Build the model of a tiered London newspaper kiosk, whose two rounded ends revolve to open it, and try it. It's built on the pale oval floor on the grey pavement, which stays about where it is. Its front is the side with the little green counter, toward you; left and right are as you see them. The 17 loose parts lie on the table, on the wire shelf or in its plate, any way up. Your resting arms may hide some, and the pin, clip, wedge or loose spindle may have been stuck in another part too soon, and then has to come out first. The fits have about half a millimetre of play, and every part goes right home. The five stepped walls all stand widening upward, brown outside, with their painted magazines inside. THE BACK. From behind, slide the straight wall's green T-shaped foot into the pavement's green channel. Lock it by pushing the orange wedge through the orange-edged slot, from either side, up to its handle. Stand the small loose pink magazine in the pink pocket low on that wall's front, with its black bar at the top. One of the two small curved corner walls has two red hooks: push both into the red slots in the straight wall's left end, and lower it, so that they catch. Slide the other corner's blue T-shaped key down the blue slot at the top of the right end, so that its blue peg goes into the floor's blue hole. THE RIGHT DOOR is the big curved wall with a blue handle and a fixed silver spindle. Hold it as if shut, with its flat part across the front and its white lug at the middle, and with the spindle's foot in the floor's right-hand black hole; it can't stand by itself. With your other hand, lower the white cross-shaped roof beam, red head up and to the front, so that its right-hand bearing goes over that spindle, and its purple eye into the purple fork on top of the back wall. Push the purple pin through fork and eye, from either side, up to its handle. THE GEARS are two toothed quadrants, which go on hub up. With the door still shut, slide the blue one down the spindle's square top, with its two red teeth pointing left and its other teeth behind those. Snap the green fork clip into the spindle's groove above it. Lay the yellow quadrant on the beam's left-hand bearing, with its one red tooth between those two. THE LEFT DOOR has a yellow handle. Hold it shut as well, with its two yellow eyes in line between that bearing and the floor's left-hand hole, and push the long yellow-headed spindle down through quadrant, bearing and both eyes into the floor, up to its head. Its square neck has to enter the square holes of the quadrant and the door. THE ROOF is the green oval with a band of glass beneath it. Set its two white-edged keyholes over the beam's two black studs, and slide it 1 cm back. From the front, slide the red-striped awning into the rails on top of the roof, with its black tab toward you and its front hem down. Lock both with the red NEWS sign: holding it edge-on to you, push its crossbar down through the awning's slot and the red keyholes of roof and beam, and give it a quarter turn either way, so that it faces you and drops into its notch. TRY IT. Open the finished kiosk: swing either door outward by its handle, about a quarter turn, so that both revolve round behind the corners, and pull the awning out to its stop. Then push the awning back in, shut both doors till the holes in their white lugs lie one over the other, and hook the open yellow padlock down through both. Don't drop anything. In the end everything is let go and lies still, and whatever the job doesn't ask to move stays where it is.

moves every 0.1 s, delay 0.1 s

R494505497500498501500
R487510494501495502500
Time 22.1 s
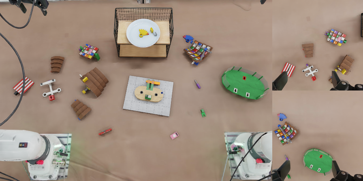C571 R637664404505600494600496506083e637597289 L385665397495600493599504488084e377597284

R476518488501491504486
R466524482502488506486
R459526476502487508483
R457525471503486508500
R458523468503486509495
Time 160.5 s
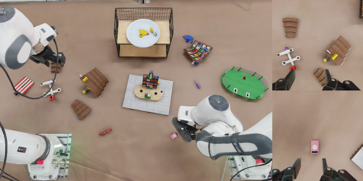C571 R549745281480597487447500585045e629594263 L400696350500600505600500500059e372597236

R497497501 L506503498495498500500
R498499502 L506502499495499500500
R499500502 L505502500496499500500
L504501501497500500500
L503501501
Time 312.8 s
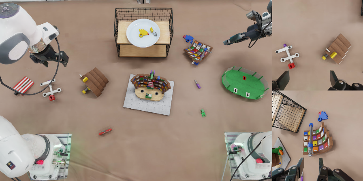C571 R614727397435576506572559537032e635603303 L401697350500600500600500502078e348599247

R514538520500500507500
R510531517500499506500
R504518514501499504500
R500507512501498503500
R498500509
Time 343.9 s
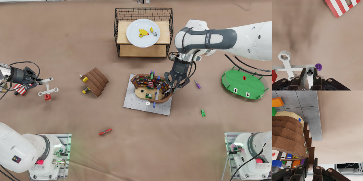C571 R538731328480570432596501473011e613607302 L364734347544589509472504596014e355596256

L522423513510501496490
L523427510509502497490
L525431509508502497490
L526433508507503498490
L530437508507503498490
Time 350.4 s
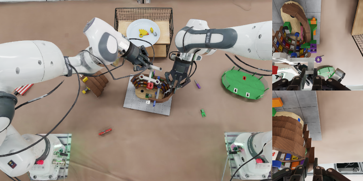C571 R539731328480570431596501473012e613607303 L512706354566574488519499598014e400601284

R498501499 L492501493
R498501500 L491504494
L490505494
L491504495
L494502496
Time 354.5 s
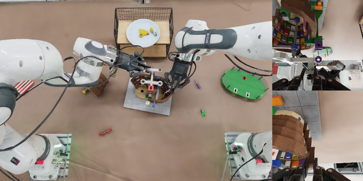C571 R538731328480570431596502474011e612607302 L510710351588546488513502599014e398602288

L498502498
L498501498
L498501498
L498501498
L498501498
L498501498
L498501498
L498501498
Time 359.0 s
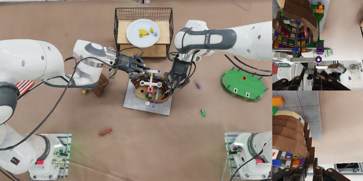C571 R538731328480570432596501473011e612607302 L509713350588546488513502599014e399602289

hold
L501498501
L501497501
L501497501
L501497500
L501497500
L501497500
L501497500
L501497500
L501498500
L500498500
L500498500
L500498500
L500498501501501500490
R500500501 L500499501501502500490
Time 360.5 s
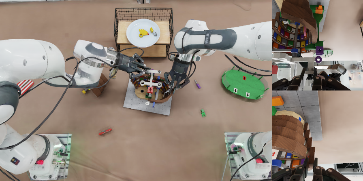C571 R538731328480570432596501473011e612607302 L509713350588546488513501599014e399603290

L499499502500503500490
R499500501 L499500502500504500490
L499501502499504499490
R498500502 L498502503498504499490
R498500502 L498504502497503499490
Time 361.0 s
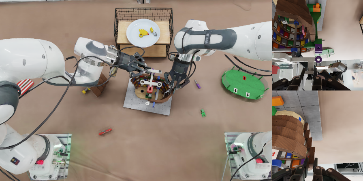C571 R538731328480570432596501473011e612607302 L510712351587546486517498599014e399603290

R498500502 L497506502497503500490
R498500502 L497509499497502500490
R498500502 L497510498497502500490
R498500502 L496511497496502500490
R498500502 L496511497496502500490
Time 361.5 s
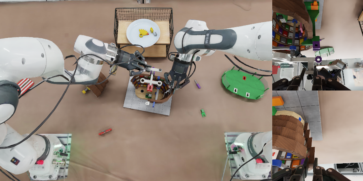C571 R538731328480570432596501473011e612607302 L510710352588546485518498598014e399603290

R498500502 L497510499497501500490
R498500502 L497507501
R498500502 L498504501
R498500502 L498503501
R498500502 L498502500
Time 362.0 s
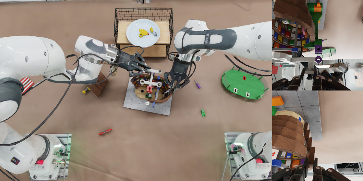C571 R538731328480570432596501473011e612607302 L510713351588545482519501598014e400604292

R499500502 L498501500
R499500502
R499500502
R499501502
R499501502
R499501502
R499501502
R499501502
R499501502
R499501502
R499501502 L499501500
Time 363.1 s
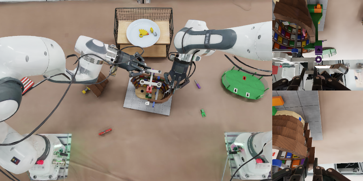C571 R538731328480570432596501473011e612607302 L510713351587545482519501598014e400604292

R499501502 L499502500
R499501502 L499504501
R499501502 L499505501
R499501502 L499506501
R499501502 L499508501
L499509501
L499510501
L499509501
L500508501
L500507501
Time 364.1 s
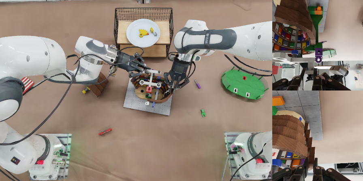C571 R537731328480570432596501473011e612607302 L509714351587546482519502598014e400604292

R500501502 L500506501
R500501502 L500506501
R500501502 L500505501
R500501502 L501504501
R500501502 L501504501
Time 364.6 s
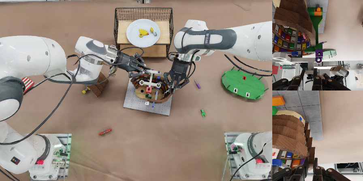C571 R537731328480570432596501473011e612607302 L509715351587546482520501598014e400605293

R500501502 L501503501
R500501502 L501502501
R500501502 L501502501
R500501502
R500501501 L501497501
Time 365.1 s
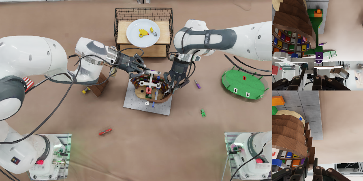C571 R537731328480570432596501473011e612607302 L509717351587546482520501598014e401605293

R501501501 L501495501
R501501501 L501495501
R501501501 L501495501
R501501501 L501496501
R501501501 L501497501
R501501501 L501500501
R501501501 L501502501
R501501501 L501505501
R501501501 L501507501
R501501501 L501508501
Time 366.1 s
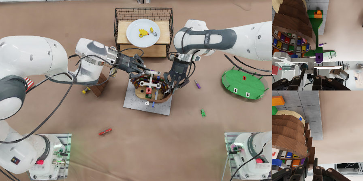C571 R537731328480570432596501473011e612607302 L509718351587546483519501598014e401605294

R501501501 L501508501
R501501501 L501508501
R501501501 L501507500
R501501501 L502507500
R501501501 L502507500
R501501501 L501507500
R501501501 L501507500
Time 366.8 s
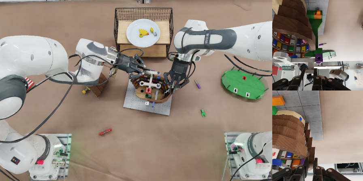C571 R537731328480570432596501473011e612607302 L509718351587545483519500598014e401606294

L501507500
R501501501 L501507500
R501501501 L501507500
L501507500
R500501501500500500521 L501507500
R500500500500500500521 L501507500
R500500500500500500521 L501507500
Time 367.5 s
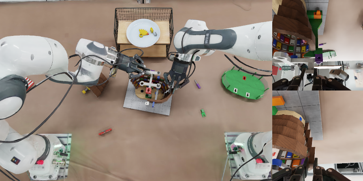C571 R537731328480571432596502473016e612607302 L509718351588545483519500598014e401606294

R501498498499500500511 L501507500
R502497497 L501507500
R503497497 L501507500
R503497497 L501507500
R503497496 L501507500
R503497496 L501507500
R503497496 L501507500
R503497497 L501507500
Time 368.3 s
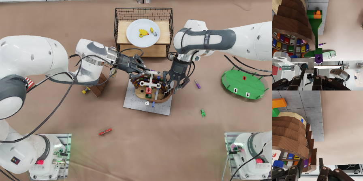C571 R537732329480571433596502473032e612607302 L509718351588545483519500598014e401606294

R502498498 L501507500
R502498499 L501507500
L501507500
L501507500
L501507500
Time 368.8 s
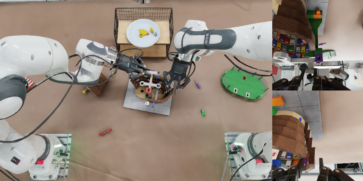C571 R537731328480570432596501473032e612607303 L509718351588545483519500598014e401606294

L501506500
L501505500500500502490
L501503500500500504490
L501502500501500505490
L501501500501500506490
L501499499502500508490
L501499499502500508490
L501498499501500508490
L501497498500501506490
L500496497500501505490
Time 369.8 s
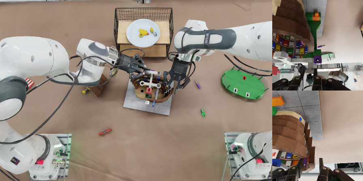C571 R537731328480570432596501473032e612607303 L509719352586548485518499598014e401605294

L500497497500501504490
L500498496500501504490
L500500496500501504490
L499501496500501503490
L499501496500501503490
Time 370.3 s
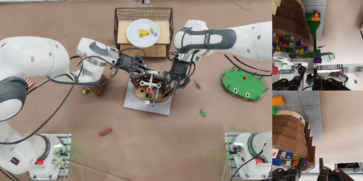C571 R537731328480570432596501473032e612607302 L510719352585550485518499598014e402605293

L499502496500501503490
L499502496500501503490
L499502496500501503490
L499502496500501503490
L499502496500501503490
L499502497499501503490
L499502497
L498502497
L498501497
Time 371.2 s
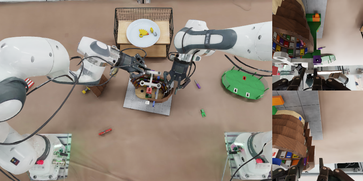C571 R537731328480570432596501473032e612607302 L510719352584551484519500598014e402605293

L498501497
L498501497
L498500497
L498499496
L498499496
L498499497
L498499497
L498499497
L498499497
L498499497
L498499497
L499499497
L499499498
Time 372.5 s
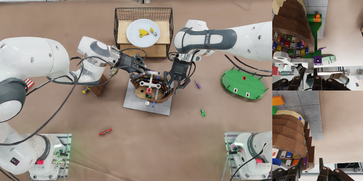C571 R537731328480570432596501473032e612607302 L509719351584552484519500598014e402605293

L499499499
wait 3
R500498503
R501496505
R502491509
R503487513
R505478521
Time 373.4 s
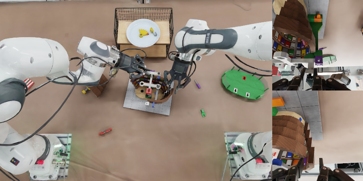C571 R538730329479571432596502472032e613607302 L509719351584552484519500598014e402605292

R507471527
R516465530506494501500
R525464531513490502500
R538466526520485502500
R548467520524482502500
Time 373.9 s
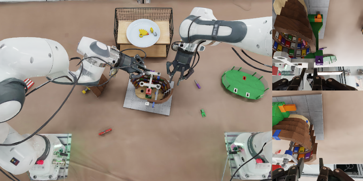C571 R542720339480576438597509479032e617603297 L509719351584552483519501598014e402605292

R559474513528479502500
R568482509530478502500
R577495507532475501500
R582504506534474500500
R576530505532474498500
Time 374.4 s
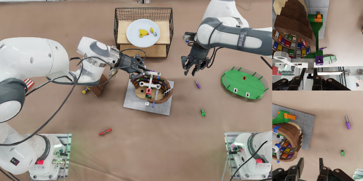C571 R563713346489594466598516513032e628596281 L509719351584552483519501598014e402605292

R567550503529476496500
R551570501523479495500
R538581501519481494500
R525571502514485494500
R515560504510488495500
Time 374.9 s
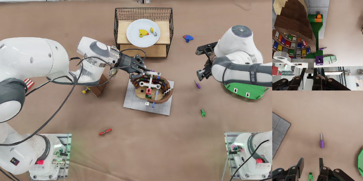C571 R582735346496600496592505540032e633594272 L509719351584552483519501598014e402605292

R506538506505492496500
R501521509502495497500
R499509510501497498500
R499503510501497498500
R499502510501497498500
